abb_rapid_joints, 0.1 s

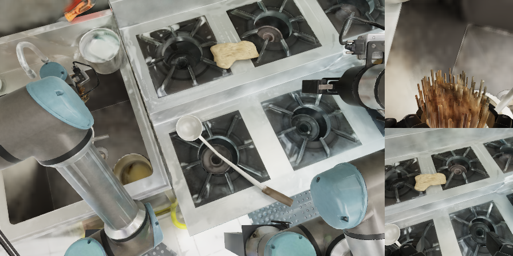R joints -72 -53 -111 -77 82 -165, 376 -323 772, 50 1 -86, 1 -100 0, 88. L joints -61 -125 -113 -17 93 -97, 597 458 294, 20 17 -96, -77 -58 -27, 79. Camera 75 -3 1318, 35 -2 -94, -3 -100 1
T_ROB_R: MoveAbsJ [-72.0,-53.2,-111.0,-76.6,81.9,-164.9], vmax, fine, tool0;
T_ROB_R: g_MoveTo 87.6;
T_ROB_L: MoveAbsJ [-60.9,-124.6,-113.2,-16.8,93.0,-97.2], vmax, fine, tool0;
T_ROB_L: g_MoveTo 78.9;

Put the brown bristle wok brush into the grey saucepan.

T_ROB_L: MoveAbsJ [-61.1,-135.7,-112.1,-13.5,98.9,-77.9], vmax, fine, tool0;
T_ROB_L: g_MoveTo 38.3;
